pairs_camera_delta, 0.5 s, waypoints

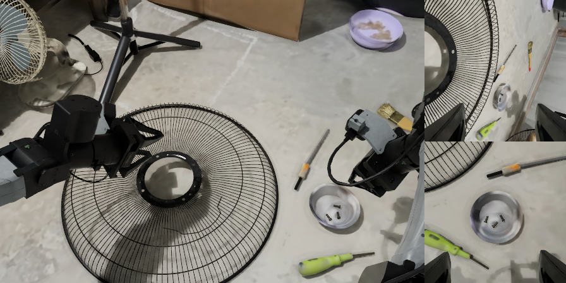R 290 52 756, -25 28 93, 70 -61 37, 69. L -125 7 803, 69 -8 72, 48 -69 -53, 56. Camera 879, 0 -57 -82

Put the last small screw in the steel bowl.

R: rotation rx=+0.0 ry=-0.1 rz=+0.1 grip=+1 | L: position x=-12 y=+28 z=+16 rotation rx=-6.8 ry=-4.0 rz=+2.8 grip=+1
